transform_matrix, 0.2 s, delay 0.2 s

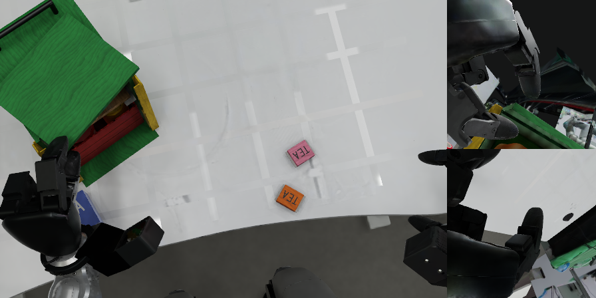R 202 -234 181, 46 49 -74, 88 -32 34, 69, tips -12 46 131, -11 127 129, -47 46 60. L 335 204 220, 97 -19 -13, -14 -3 -99, 35, tips 1 -63 128, 0 -106 135, -43 -44 60. Camera 124 45 951, 23 -5 -97, -20 -98 0
right matrix: 0.066 0.884 0.463 0.202 0.811 -0.318 0.491 -0.234 0.581 0.343 -0.738 0.181; gripper: 0.069; thumb: -0.012 0.046 0.131; index: -0.011 0.127 0.129; middle: -0.047 0.046 0.060
left matrix: -0.181 -0.142 0.973 0.335 -0.982 -0.028 -0.187 0.204 0.054 -0.989 -0.134 0.220; gripper: 0.035; thumb: 0.001 -0.063 0.128; index: 0.000 -0.106 0.135; middle: -0.043 -0.044 0.060

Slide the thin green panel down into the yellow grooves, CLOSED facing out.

right matrix: 0.066 0.884 0.463 0.202 0.809 -0.319 0.493 -0.234 0.583 0.343 -0.736 0.181; gripper: 0.075; index: -0.011 0.126 0.129
left matrix: -0.180 -0.151 0.972 0.351 -0.982 -0.026 -0.186 0.202 0.053 -0.988 -0.143 0.218; gripper: 0.032; index: 0.000 -0.107 0.135
